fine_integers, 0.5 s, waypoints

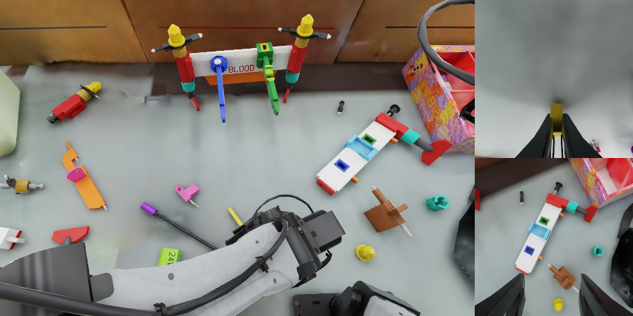R 244 -316 311, 47 -22 -85, -43 -90 0, 48. L 156 -15 23, 33 20 -92, -55 83 -2, 10. Camera 80 6 553, 43 -1 -90, -3 -100 0
24401,-31578,31125,28441,-6396,8002,4824,15638,-1453,2340,-8007,26402,1363,974

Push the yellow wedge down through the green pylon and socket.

24393,-31574,31120,28441,-6396,8001,4924,15830,-1252,1916,-7870,26452,1409,0
